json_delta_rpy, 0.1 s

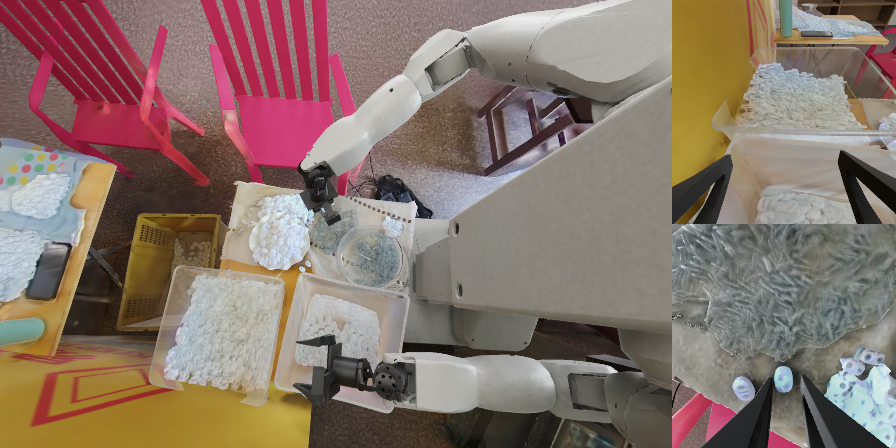R 430 -196 13, -9 14 -99, 85 52 0, 24. L 446 240 180, 93 -1 -36, -1 -100 1, 89. Camera 371 77 875, 1 -24 -97, -100 -5 0

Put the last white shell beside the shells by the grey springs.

{"right": {"position": {"x": -0.5, "y": 0.6, "z": 10.4}, "rotation": {"roll": 0.1, "pitch": -0.2, "yaw": 0.0}, "grip": 0.27}}
